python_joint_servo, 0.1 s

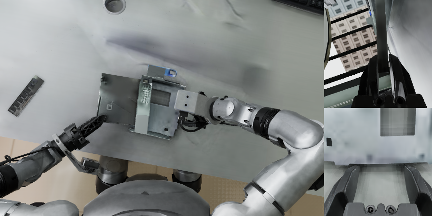R joints -79 -62 126 -7 64 -6 15, 233 -111 12, 12 54 -83, 98 -22 -1, 59. L joints -34 84 -100 -20 49 16 45, 207 107 59, 60 -78 -18, 7 28 -96, 14. Camera 151 3 718, 12 -8 -99, -1 -100 7
right.servo_j([-1.386, -1.081, 2.198, -0.114, 1.111, -0.108, 0.259])
right.gripper.move(0.059)
left.servo_j([-0.601, 1.470, -1.748, -0.354, 0.847, 0.276, 0.781])
left.gripper.move(0.014)

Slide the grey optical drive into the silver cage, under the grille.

right.servo_j([-1.386, -1.081, 2.198, -0.114, 1.111, -0.106, 0.259])
right.gripper.move(0.060)
left.servo_j([-0.646, 1.390, -1.746, -0.363, 0.905, 0.249, 0.693])
left.gripper.move(0.000)
